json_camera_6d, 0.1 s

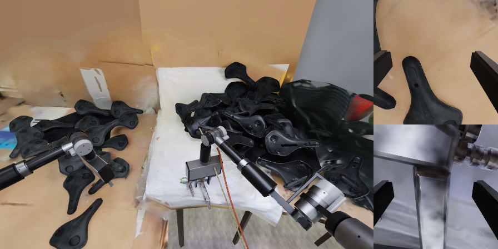R 73 284 852, 0 78 63, 97 -16 20, 57. L -363 253 805, 4 73 68, 80 38 -47, 60. Base. Camera 864, 0 -78 -63
{"right": {"position": [0.073, 0.284, 0.852], "rotation": [-0.261, -0.610, 0.748, 0.965, -0.162, 0.204], "gripper": 0.057}, "left": {"position": [-0.363, 0.253, 0.805], "rotation": [0.603, -0.559, 0.569, 0.796, 0.385, -0.466], "gripper": 0.060}, "base": [0.000, 0.000, 0.000]}

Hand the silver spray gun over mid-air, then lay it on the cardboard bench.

{"right": {"position": [0.075, 0.289, 0.857], "rotation": [-0.264, -0.610, 0.747, 0.964, -0.170, 0.202], "gripper": 0.056}, "left": {"position": [-0.363, 0.252, 0.805], "rotation": [0.603, -0.560, 0.568, 0.796, 0.385, -0.466], "gripper": 0.058}, "base": [0.000, 0.000, 0.000]}
